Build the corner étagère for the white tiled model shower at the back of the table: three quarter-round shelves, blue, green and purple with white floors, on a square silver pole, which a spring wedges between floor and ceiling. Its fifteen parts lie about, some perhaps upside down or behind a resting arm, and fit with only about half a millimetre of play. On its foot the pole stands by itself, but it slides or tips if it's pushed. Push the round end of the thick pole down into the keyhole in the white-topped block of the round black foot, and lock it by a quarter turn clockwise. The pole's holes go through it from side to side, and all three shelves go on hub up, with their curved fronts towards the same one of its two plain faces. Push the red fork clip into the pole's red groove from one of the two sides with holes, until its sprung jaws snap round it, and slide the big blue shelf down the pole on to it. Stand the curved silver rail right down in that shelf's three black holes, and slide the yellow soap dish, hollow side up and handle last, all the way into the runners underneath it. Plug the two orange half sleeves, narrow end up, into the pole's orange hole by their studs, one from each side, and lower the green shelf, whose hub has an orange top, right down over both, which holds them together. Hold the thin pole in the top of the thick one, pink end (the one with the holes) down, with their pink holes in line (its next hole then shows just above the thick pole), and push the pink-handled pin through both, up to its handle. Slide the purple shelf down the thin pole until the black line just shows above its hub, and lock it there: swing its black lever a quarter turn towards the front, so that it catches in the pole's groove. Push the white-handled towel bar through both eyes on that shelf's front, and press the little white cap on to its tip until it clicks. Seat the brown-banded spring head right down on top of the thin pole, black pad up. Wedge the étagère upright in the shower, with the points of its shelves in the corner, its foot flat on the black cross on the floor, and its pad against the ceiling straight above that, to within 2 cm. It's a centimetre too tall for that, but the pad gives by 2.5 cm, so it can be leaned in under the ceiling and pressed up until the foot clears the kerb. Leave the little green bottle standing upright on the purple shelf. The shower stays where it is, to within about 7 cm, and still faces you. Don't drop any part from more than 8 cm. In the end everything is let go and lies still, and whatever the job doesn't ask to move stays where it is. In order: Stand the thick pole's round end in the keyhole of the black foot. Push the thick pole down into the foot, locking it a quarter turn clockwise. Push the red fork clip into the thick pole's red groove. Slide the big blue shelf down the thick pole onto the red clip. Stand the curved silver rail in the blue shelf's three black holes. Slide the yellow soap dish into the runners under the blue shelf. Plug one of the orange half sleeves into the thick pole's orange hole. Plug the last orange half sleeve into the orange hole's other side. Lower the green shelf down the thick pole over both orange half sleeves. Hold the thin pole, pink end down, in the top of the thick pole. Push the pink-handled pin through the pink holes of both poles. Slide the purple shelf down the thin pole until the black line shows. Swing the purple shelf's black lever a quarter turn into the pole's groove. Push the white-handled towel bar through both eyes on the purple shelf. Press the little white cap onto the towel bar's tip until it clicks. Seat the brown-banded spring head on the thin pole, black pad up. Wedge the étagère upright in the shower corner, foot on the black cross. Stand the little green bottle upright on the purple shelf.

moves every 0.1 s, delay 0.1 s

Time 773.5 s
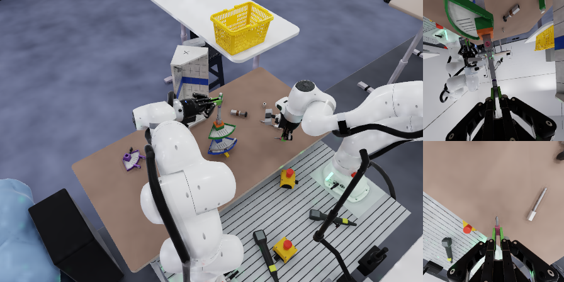C551 R582771473491599514507486599012e688670415 L507712472586517548452497588012e486656336

R475455508514492504490
R471456509514492504490
R468460510515492504490
R464462511515492504490
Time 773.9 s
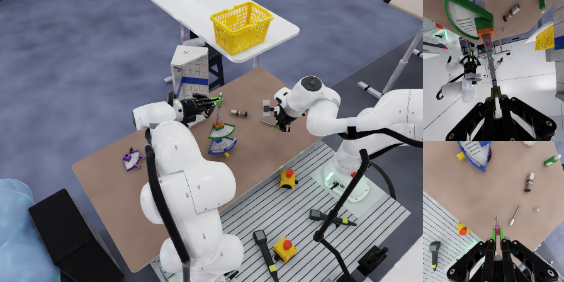C551 R571752477481593533496466594012e690675410 L507712472586517548452497588012e486656336

R461469511515492503490
R459475512516492503490
R461484510515493503490
R464490507514494503490
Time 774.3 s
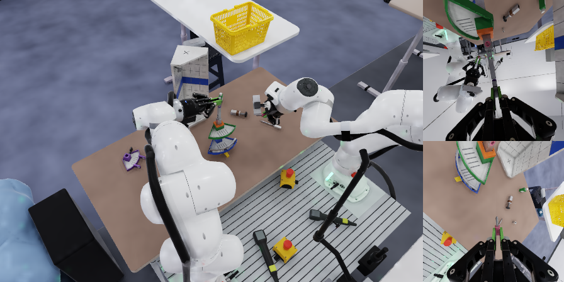C551 R554741481472582550487445583012e683673407 L507712472586517548452497588012e486656336

R474495505510496502490
R472498505511496502490
R467499504514494501490
R472501503511496502490
